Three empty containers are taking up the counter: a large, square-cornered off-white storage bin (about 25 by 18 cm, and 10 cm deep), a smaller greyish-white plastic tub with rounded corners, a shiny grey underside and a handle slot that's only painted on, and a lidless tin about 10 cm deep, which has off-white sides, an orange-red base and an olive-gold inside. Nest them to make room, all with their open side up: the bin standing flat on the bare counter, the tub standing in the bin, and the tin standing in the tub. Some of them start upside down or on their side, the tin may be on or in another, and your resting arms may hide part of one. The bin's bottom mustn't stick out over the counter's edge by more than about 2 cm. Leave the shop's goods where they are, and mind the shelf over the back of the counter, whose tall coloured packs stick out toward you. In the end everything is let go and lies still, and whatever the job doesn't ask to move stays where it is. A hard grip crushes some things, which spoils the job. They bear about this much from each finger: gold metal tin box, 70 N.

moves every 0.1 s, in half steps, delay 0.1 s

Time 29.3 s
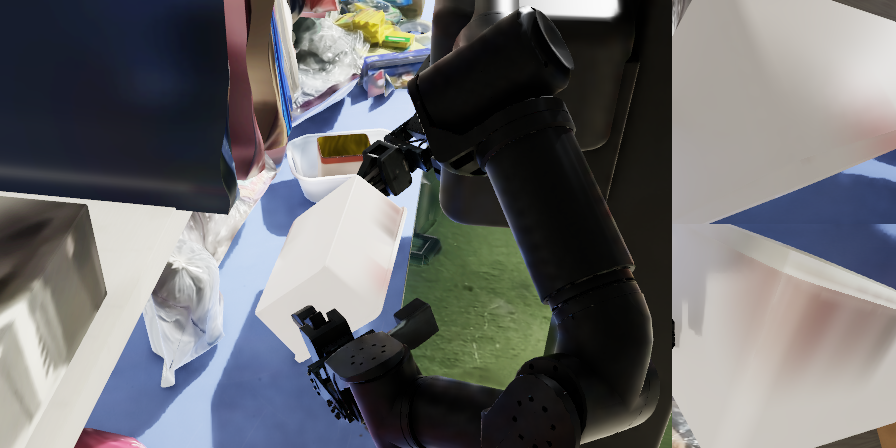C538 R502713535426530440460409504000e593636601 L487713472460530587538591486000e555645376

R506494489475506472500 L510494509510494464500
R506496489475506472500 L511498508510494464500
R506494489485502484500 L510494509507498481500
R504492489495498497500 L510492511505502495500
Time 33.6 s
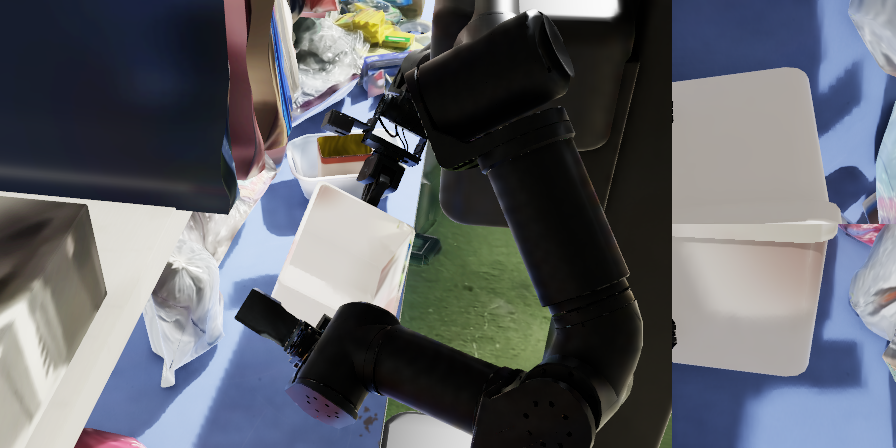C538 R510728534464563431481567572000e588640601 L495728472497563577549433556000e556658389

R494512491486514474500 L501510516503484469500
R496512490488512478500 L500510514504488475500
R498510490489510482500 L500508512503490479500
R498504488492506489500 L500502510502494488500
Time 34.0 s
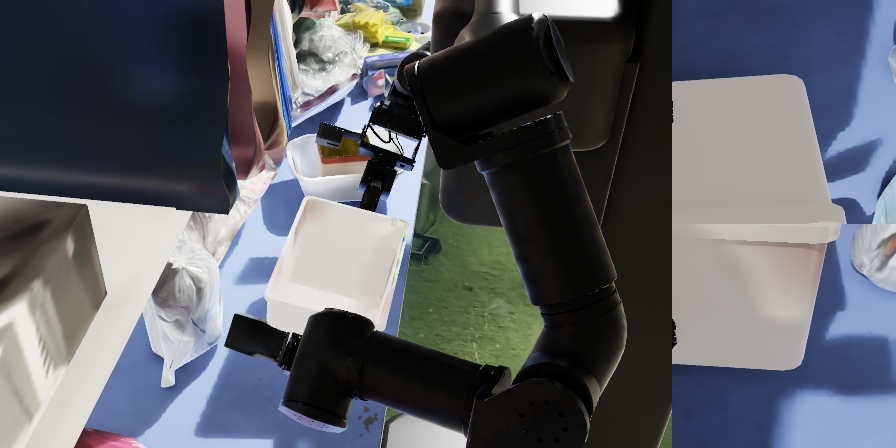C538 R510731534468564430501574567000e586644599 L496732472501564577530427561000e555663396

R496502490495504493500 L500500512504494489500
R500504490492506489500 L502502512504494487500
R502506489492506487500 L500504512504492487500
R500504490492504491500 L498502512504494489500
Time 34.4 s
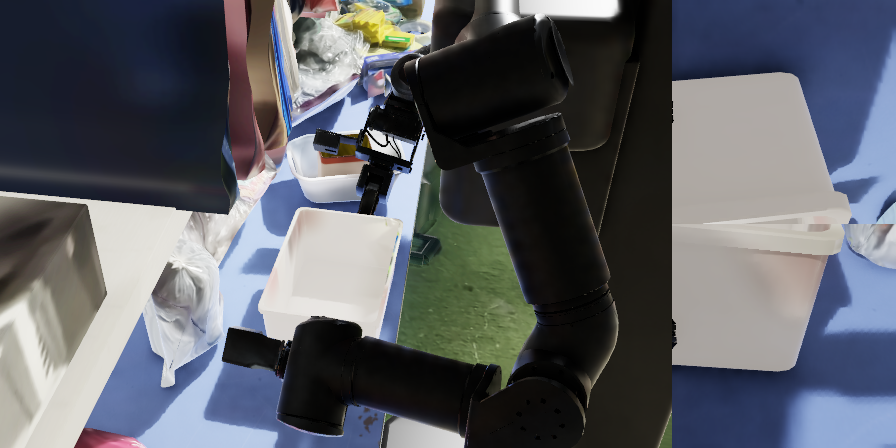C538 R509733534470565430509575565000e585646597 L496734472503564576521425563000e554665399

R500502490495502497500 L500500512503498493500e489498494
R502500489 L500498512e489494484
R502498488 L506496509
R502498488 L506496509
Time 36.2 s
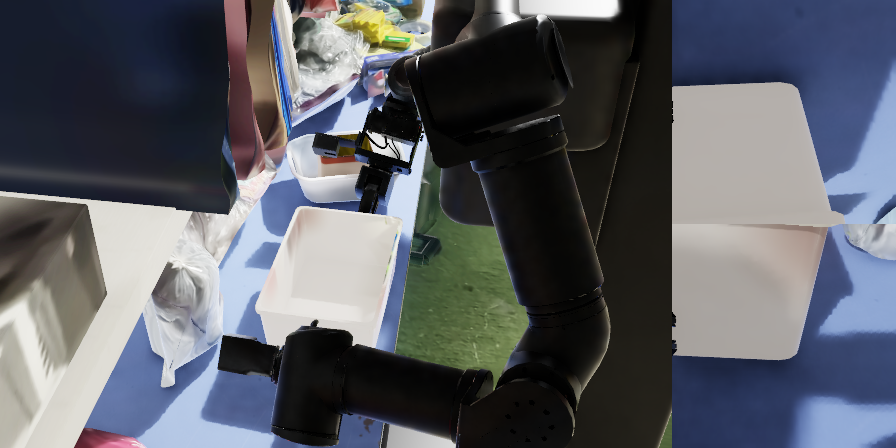C538 R510732535470563428511577563027e587644598 L495733471505563578518423561000e552663396

R519454541513530496511 L498448441
R534450533511532494500 L498440439499500508500e516450435
R538456534513532494500 L500442441500500514500e520438426
R536460533513534494500 L507446442499504520500
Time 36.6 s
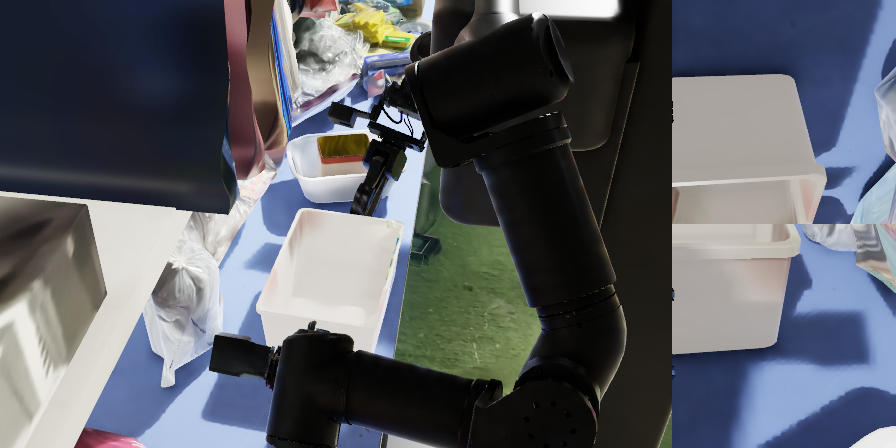C538 R512723544456570443527570566037e597635598 L494721459501562578522423560000e554656387

R535464531511534494500 L508446448502506524500
R525480518505520495500 L509468468500504514500
R524486520507520495500 L509468468501504518500
R522484533512528496500e556474446 L502450461505504528500
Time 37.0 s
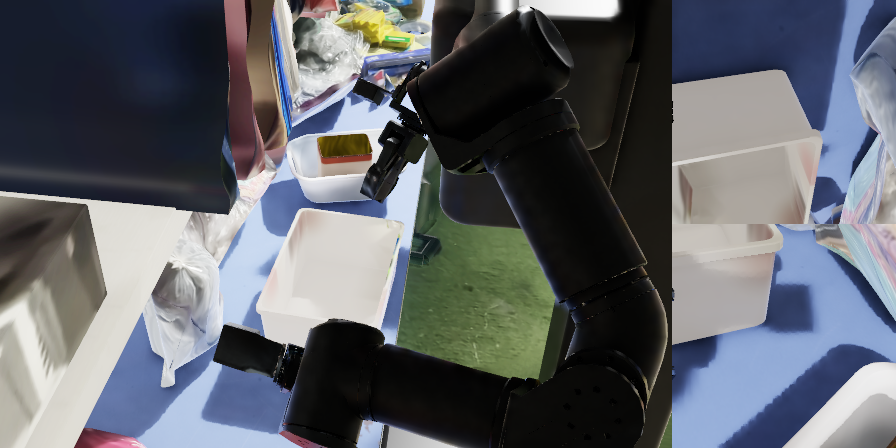C538 R516718550449575457541565564037e609626592 L494712452494560580536426557000e560645378

R519488519506520499500e541482457 L507468470501502518500
R518490521508522497500 L509470470501504518500
R520486533512530496500 L506452463505506528500
R517490519506520497500 L505468471501504518500
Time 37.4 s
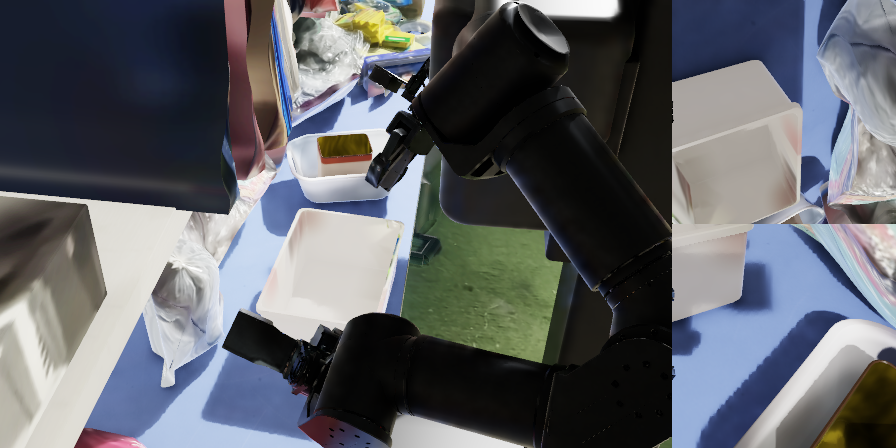C538 R519715556444578473554560559037e617623583 L493702445486555582551433554000e567637375

R519492519508520497500 L508494489
R520488533512528498500
R526484534512534496500
R528486536513536494500
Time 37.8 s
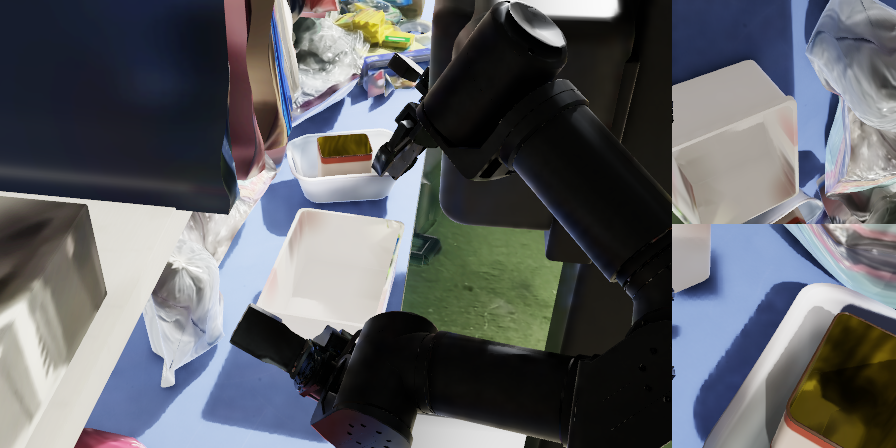C538 R523713562442581489566554552037e623619572 L495702444486556582552434554000e570633374

R526488536513536496500
R524490537512534496500
R523496539512534496500
R521498541512534496500
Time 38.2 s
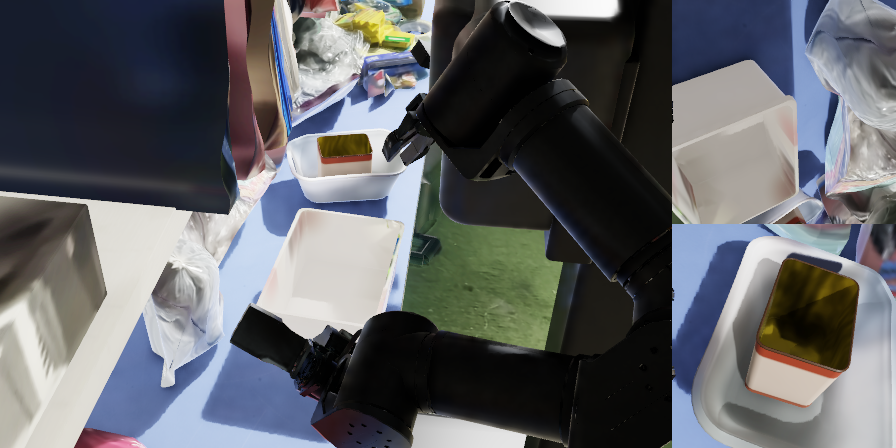C538 R528712571445582512579547539037e627617560 L495702444486556582552434554000e570633374

R519504541512536496500e503506479
R514506546514536498500e497514494
R512514537510528498500
R508514533508524499500
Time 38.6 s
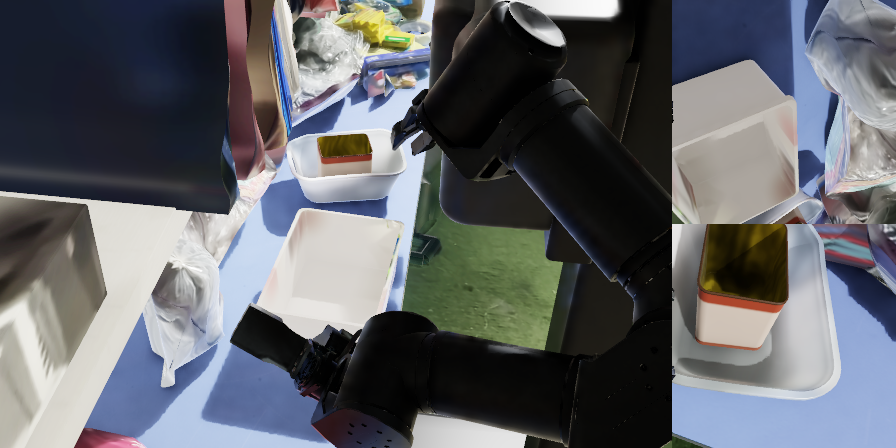C538 R532713580452582532588543522037e628619555 L495702444486556582552434554000e570633374

R505512532508522499500
R501506516504512499500e493512532
R500504512504508499500e494506548
R500506512504506497500
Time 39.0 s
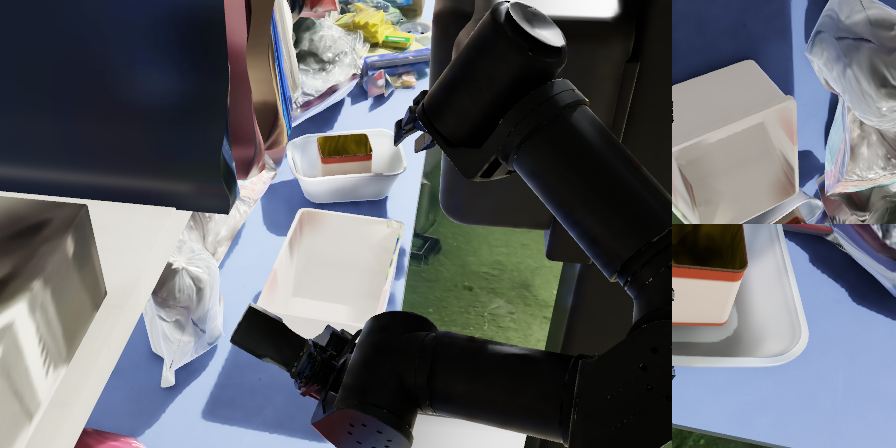C538 R533715585458580541590541513037e627623553 L495702444486556582552434554000e570633374

R502508512504508499500
R500504514504508501500
R502506512502508500500e492510528
R502504512504508499500e492508536
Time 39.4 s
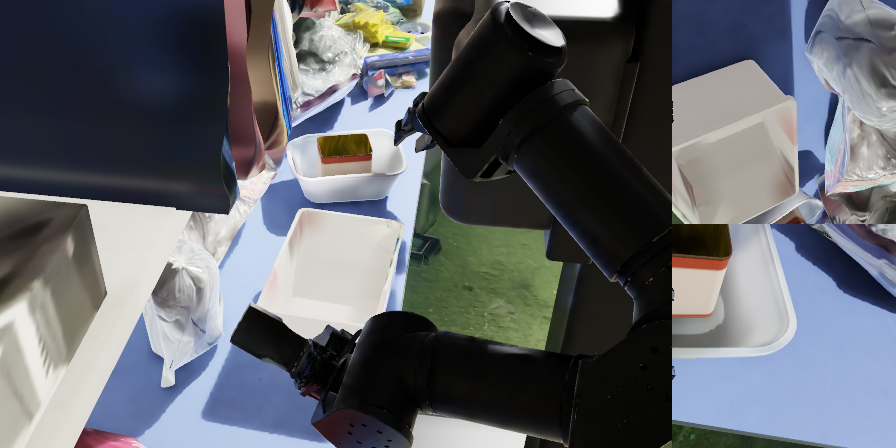C538 R534716588461580546591540507037e626625556 L495702444486556582552434554000e570633374

R499504508504504499500
R499504506502504500500
R499502506
Re498502512
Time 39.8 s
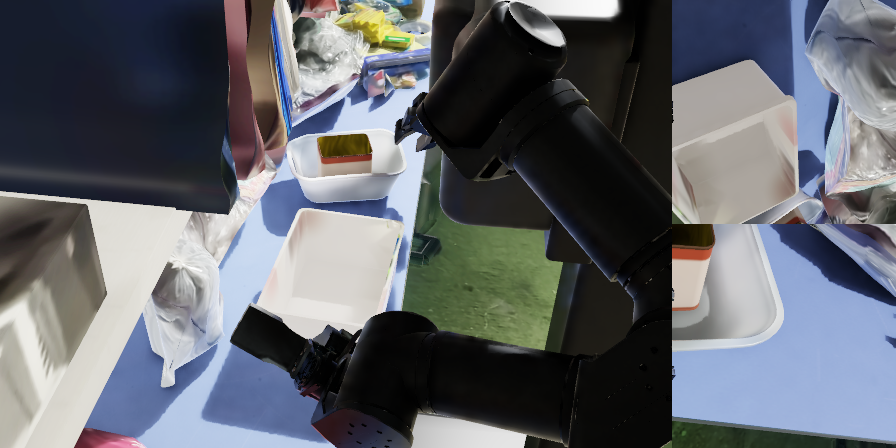C538 R534717589463579549592540505037e624627559 L495702444486556582552434554000e570633374

Re498500512
hold
hold
hold
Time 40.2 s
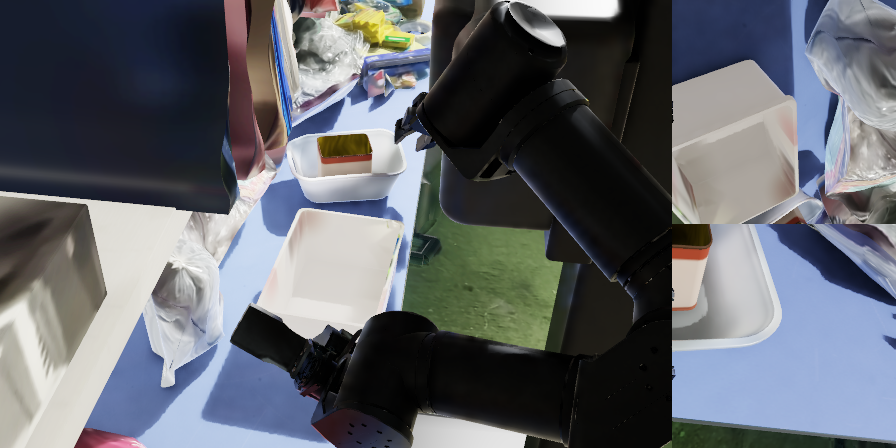C538 R534717590463579549592540505037e624628560 L495702444486556582552434554000e570633374

R491520510
R486536516
R486526514
R486520514
R488524514e485522521
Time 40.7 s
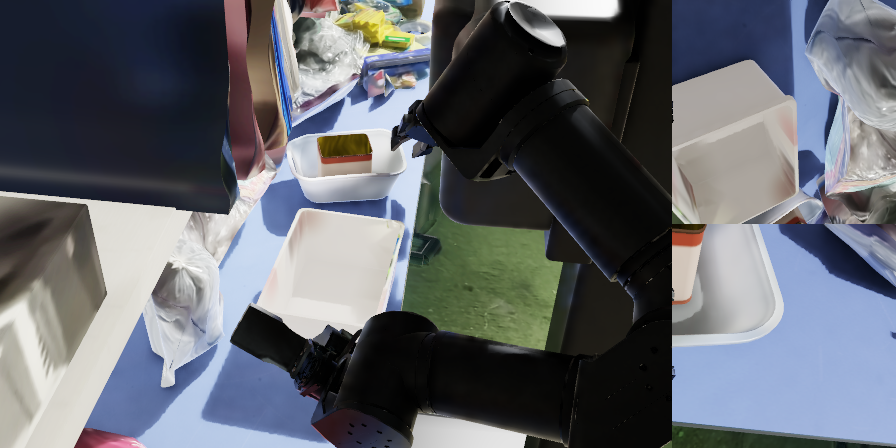C538 R532723592463579549592539505037e622632562 L495702444486556582552434554000e570633374

R488524516e484522523
R489514508
R491510506
R493512507
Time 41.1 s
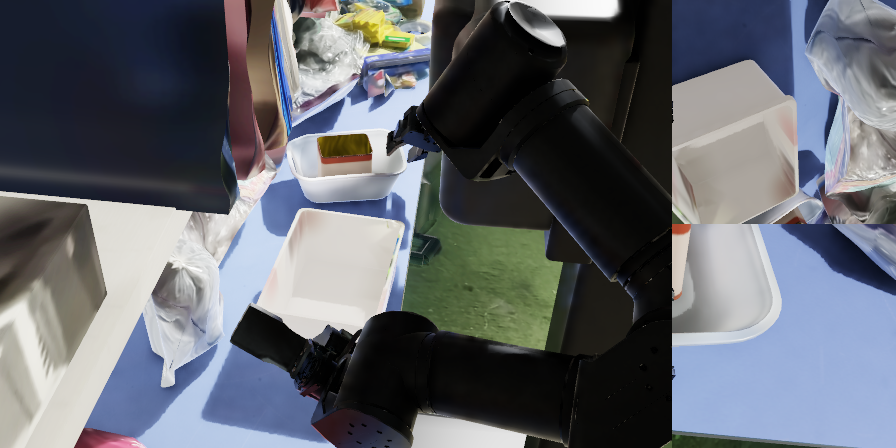C538 R530726594463579549592539505037e620635564 L495702444486556582552434554000e570633374

R493512507
R493510505
R493510505
R495510507
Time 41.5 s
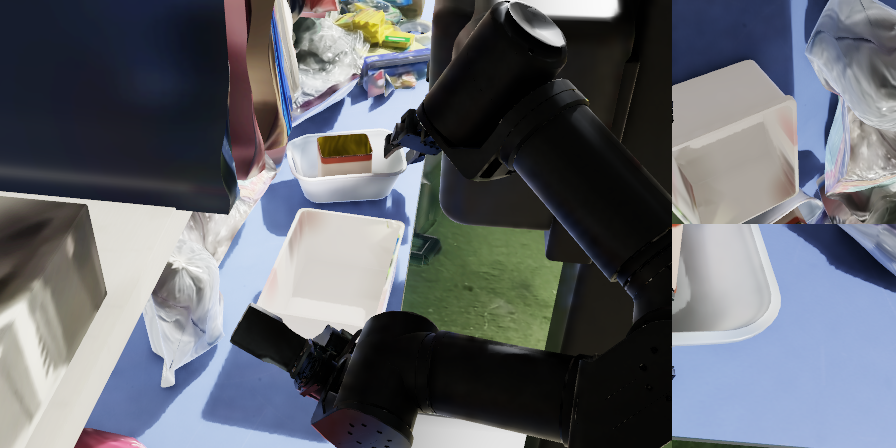C538 R530729596463579549592540505037e618636564 L495702444486556582552434554000e570633374

R495508505
R496504503
hold
hold
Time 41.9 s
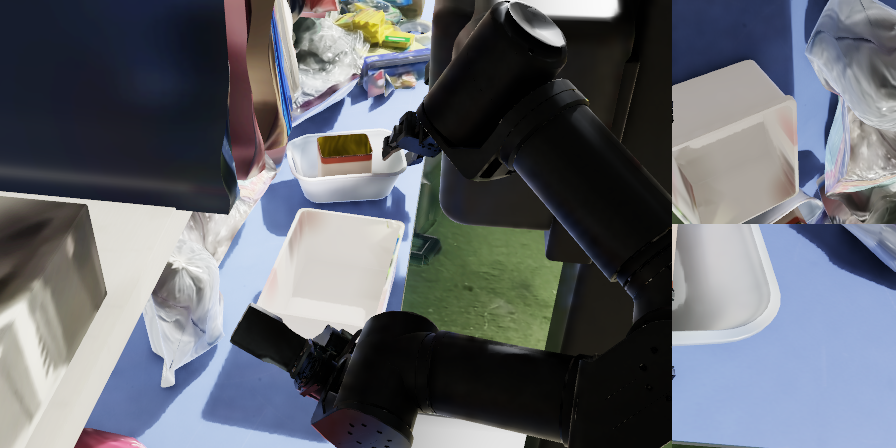C538 R529730596463579549592540505037e618637565 L495702444486556582552434554000e570633374

hold
R500500500500500500463
R500500500500500500463
R500500500500500500475
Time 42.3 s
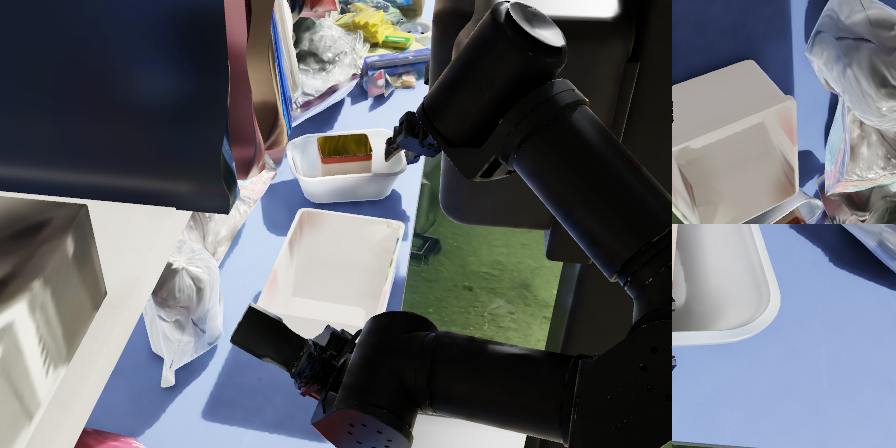C538 R529730596463579549592540505006e618637565 L495702444486556582552434554000e570633374

R500500500500500500494
hold
hold
hold
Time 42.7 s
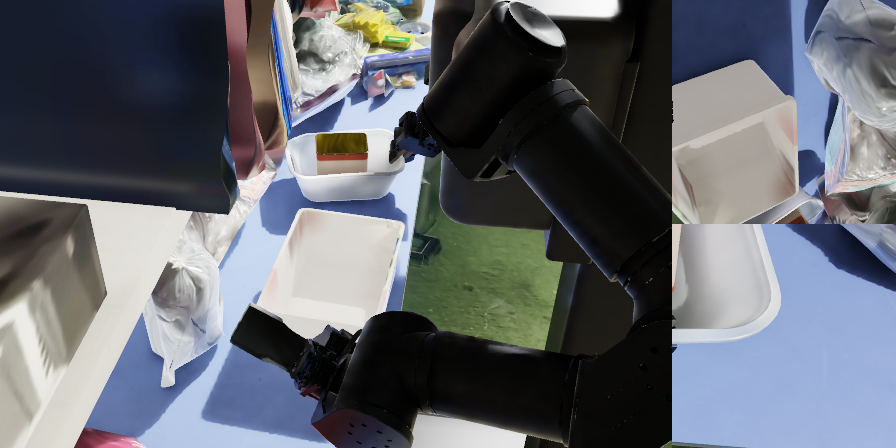C538 R529730596463579549592540505005e618637565 L495702444486556582552434554000e570633374

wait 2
R502492500
R502484500
R502476502500496500496
R502470502500492500496
R506468501502488500496
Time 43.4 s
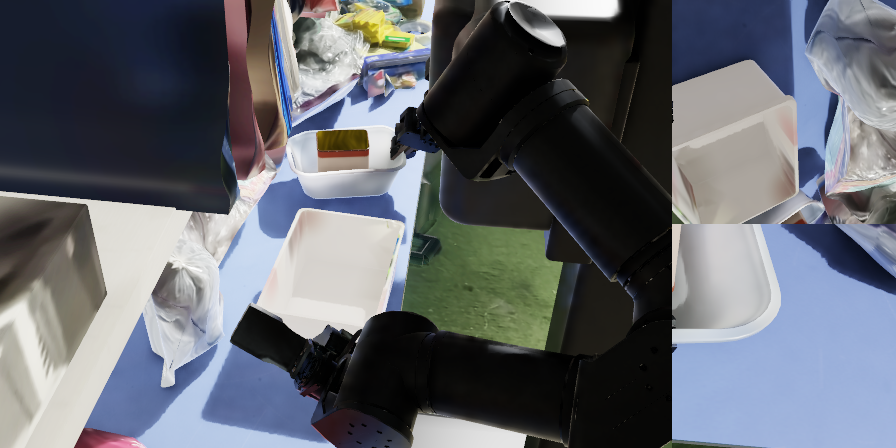C538 R530726596462580548592539507005e619634566 L495702444486556582552434554000e570633374

R506470499500486502496
R506482499500492500496
R502492502
R498496500
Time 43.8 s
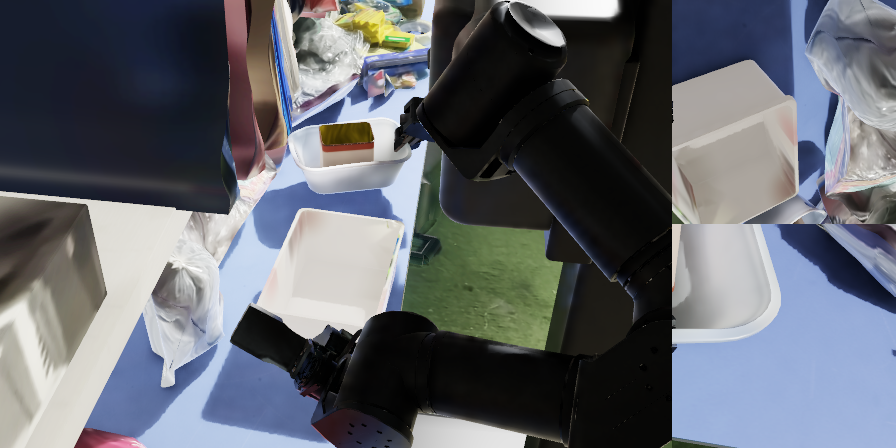C538 R531723596460580545591539512005e621629569 L495702444486556582552434554000e570633374

R496496501
R496496501
R496496501
hold
hold
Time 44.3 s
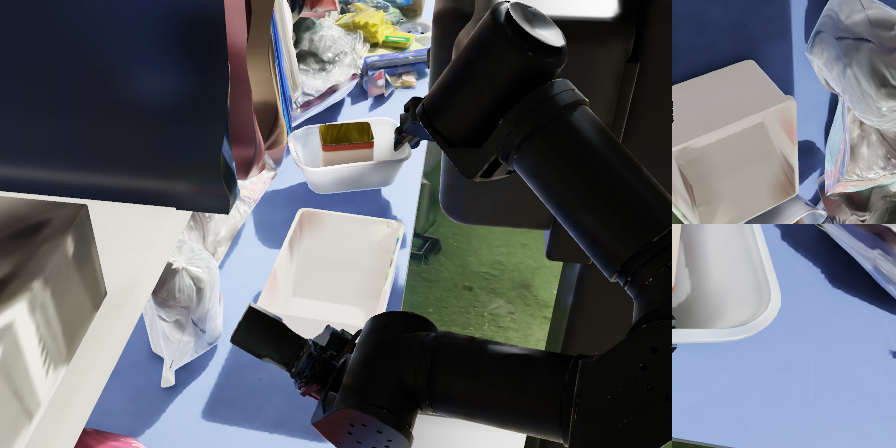C538 R530722596460579546591539513005e621626571 L495702444486556582552434554000e570633374

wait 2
R501464492500484500496
R499430482502466500496
R499422472502460498496
R500430464501462494496
R490442451501462494496
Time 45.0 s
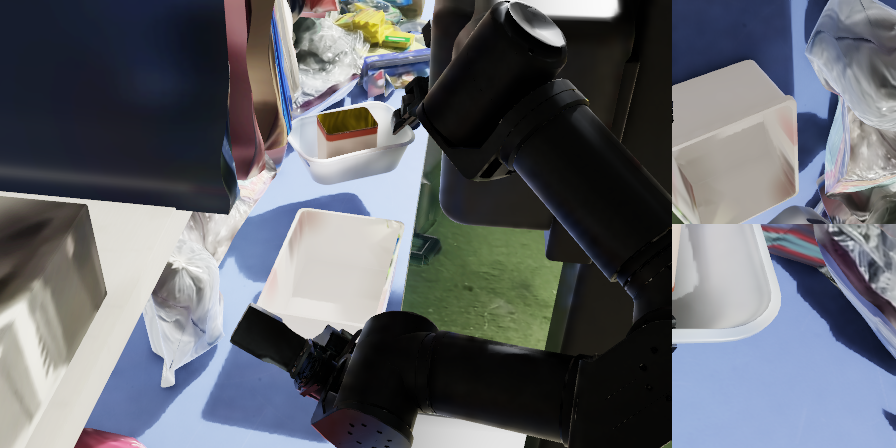C538 R528708591449579535585539536005e622613579 L495702444486556582552434554000e570633374

R482452442501460496496
R477468437502464498496
R473478436502470498496e487494522
R477486447500478498496
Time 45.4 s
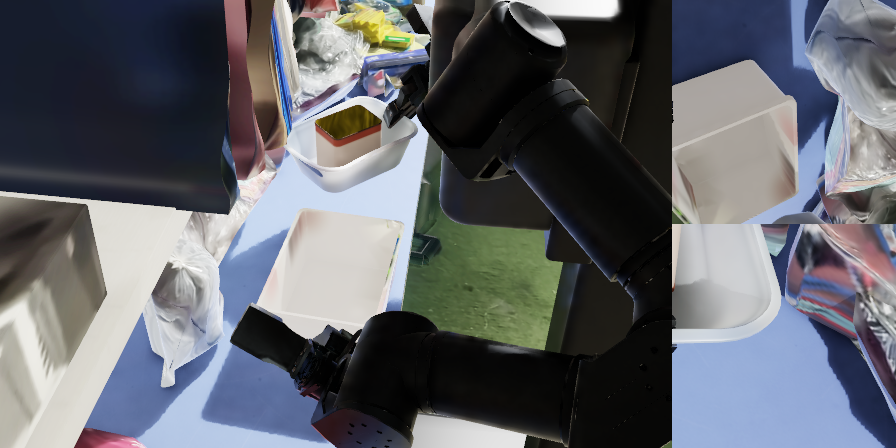C538 R524700578444580522574536557005e619605587 L495702444486556582552434554000e570633374

R475488445498478500496
R471492438500476500496
R472492440500478500496
R471494438498480500496
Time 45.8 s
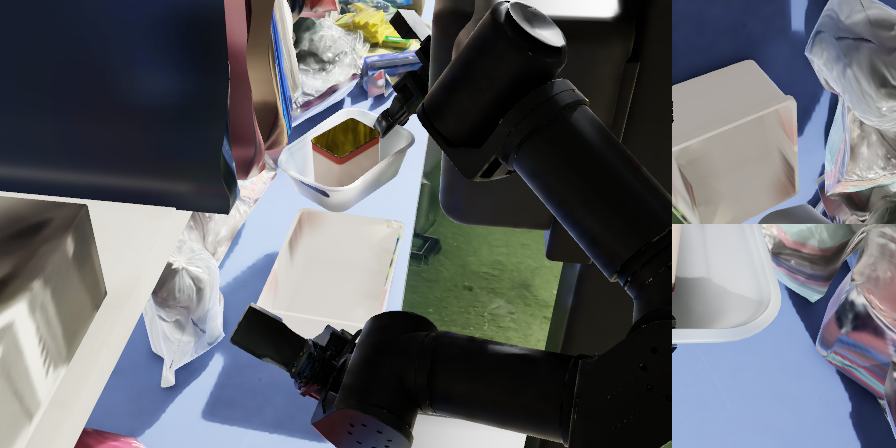C538 R519698567442580513564535568005e616608591 L495702444486556582552434554000e570633374

R471496434500478500496
R471496436500480500496
R469496436498480500496
R469496432498480502496
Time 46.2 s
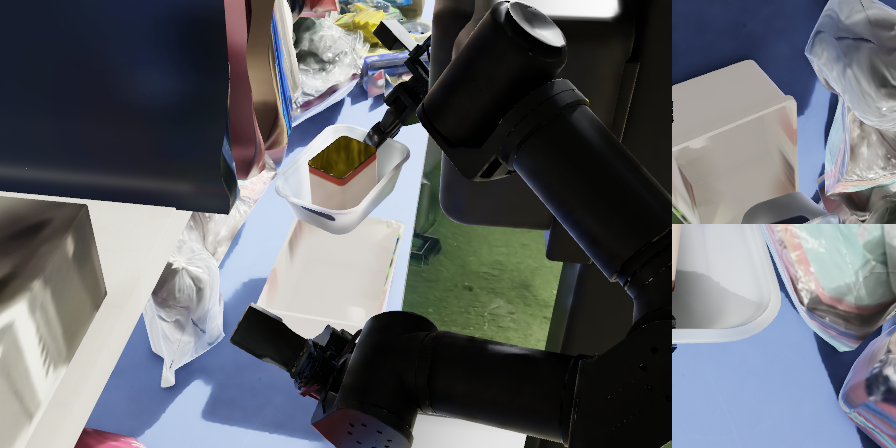C538 R514698554442581505554534577005e611617594 L495702444486556582552434554000e570633374

R469496434500482502496
R469496432498482502496
R467496433498480502496
R470496440498482502496
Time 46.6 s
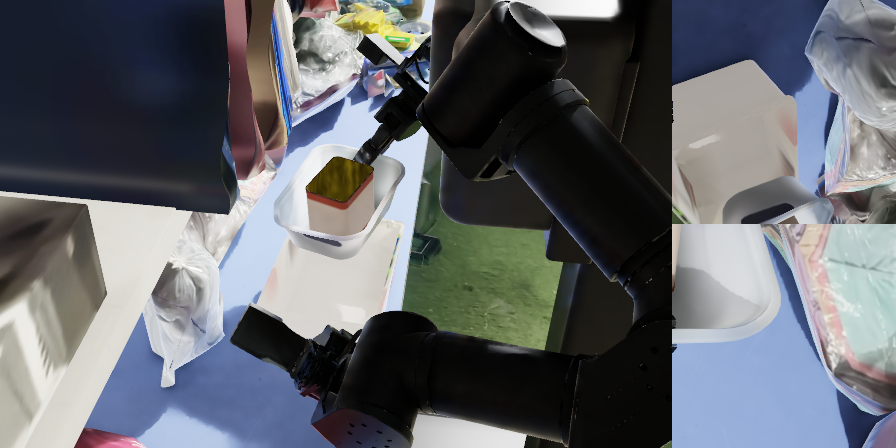C538 R510699541442582497542533584005e606628594 L495702444486556582552434554000e570633374

R478496463498490502496
R483498468500494502496
R485500468500492500496
R485498468498492500496
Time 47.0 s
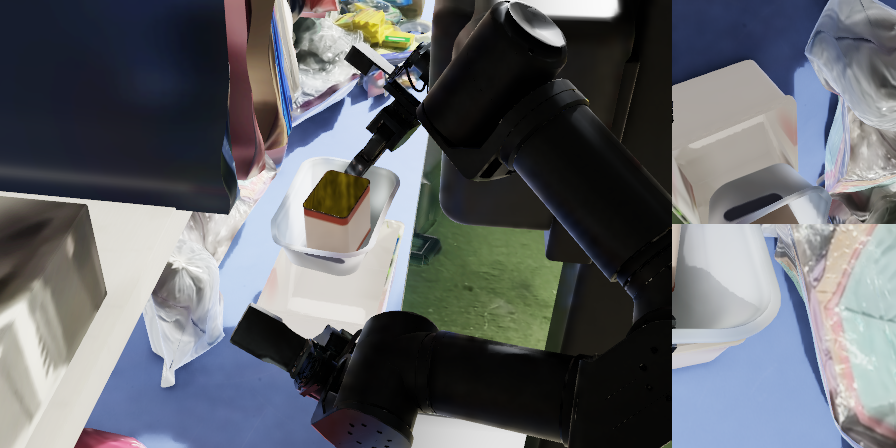C538 R507698533442581492536534587005e602636593 L495702444486556582552434554000e570633374

R486498476500494500496
R490500479498496500496
R491500483498496500496
R493500485
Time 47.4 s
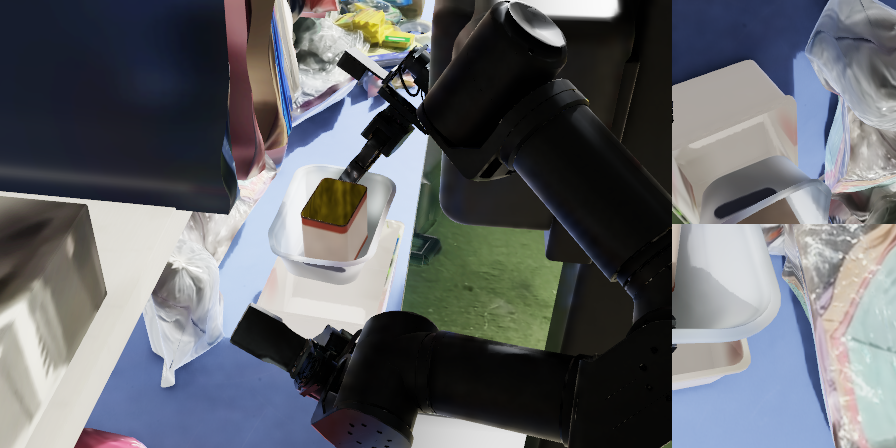C538 R505698529443581490532534589005e599641591 L495702444486556582552434554000e570633374

R493500485500496500496
R493500485
R494500487500498500496
R496500488e488508504
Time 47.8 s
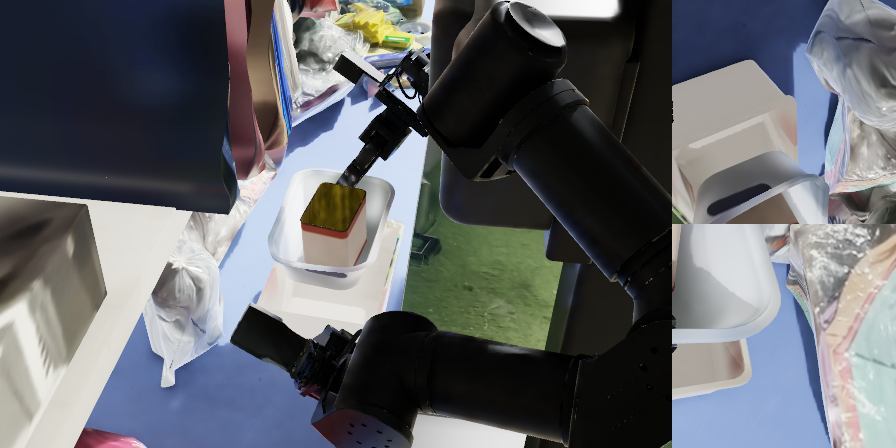C538 R504698527443581489530533589005e598643590 L495702444486556582552434554000e570633374

R497500494e489502508
hold
hold
hold
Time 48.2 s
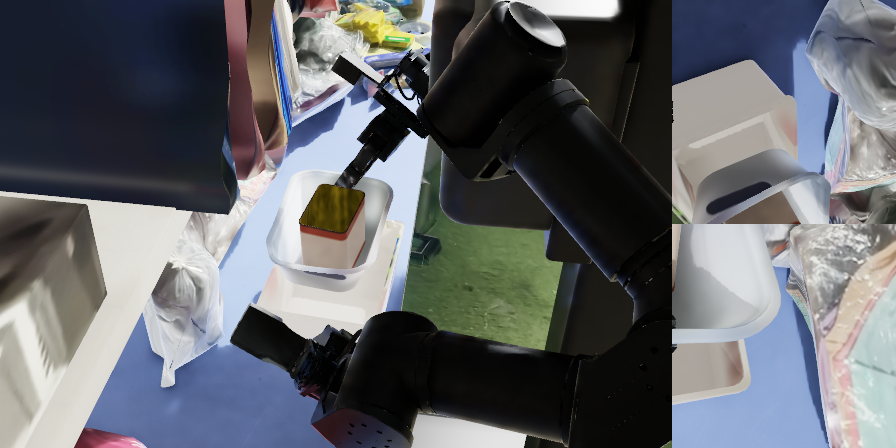C538 R503698526443581489530533589005e596645589 L495702444486556582552434554000e570633374

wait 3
R506530497508500497496
R511560494515502495496
R509566490515502495496
R502556489513500496496
R497540494510500498496
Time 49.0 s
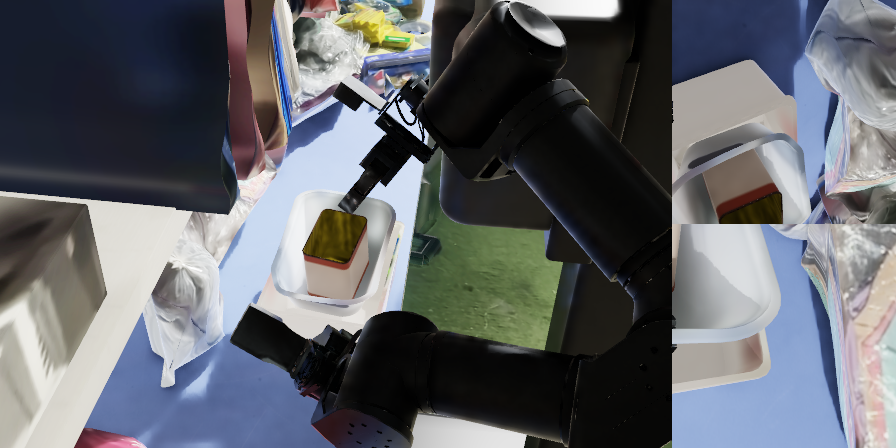C538 R505710526445584499531522592005e596650585 L495702444486556582552434554000e570633374

R497532494
R499528496502500500496
R500524500
R500518498
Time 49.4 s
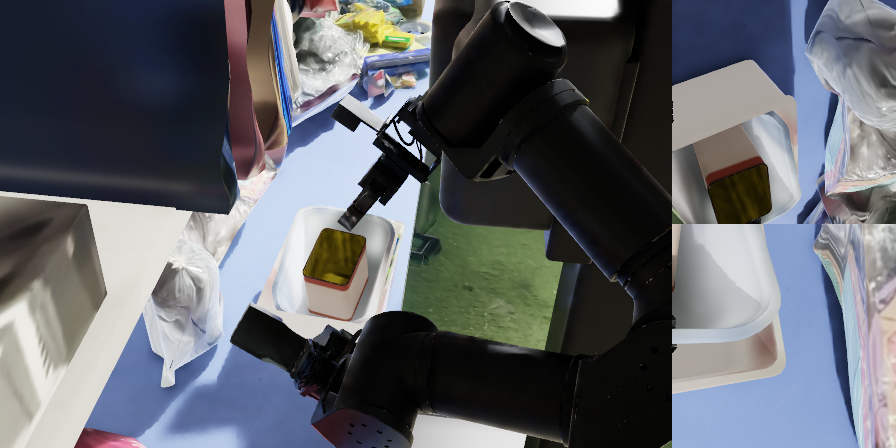C538 R505716525446584501531520593005e596652582 L495702444486556582552434554000e570633374

R500512500
R500510498
R498510500
R498512498
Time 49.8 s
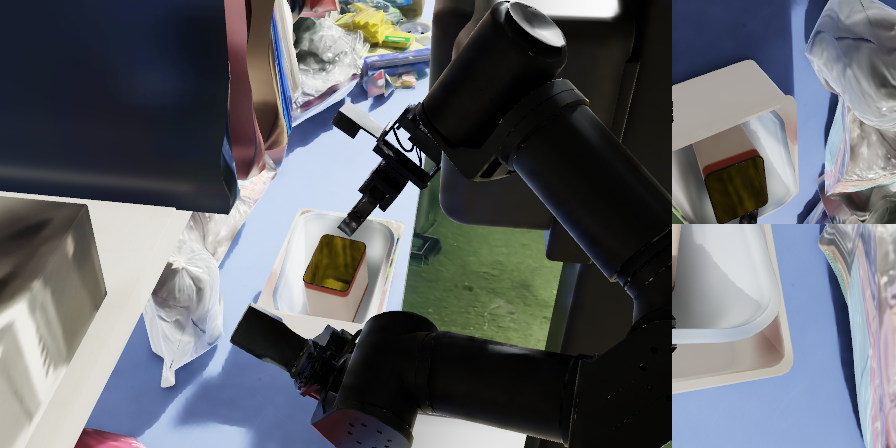C538 R505718525446584501531520593005e596653581 L495702444486556582552434554000e570633374

R498512500
R500512498
R500506500
hold
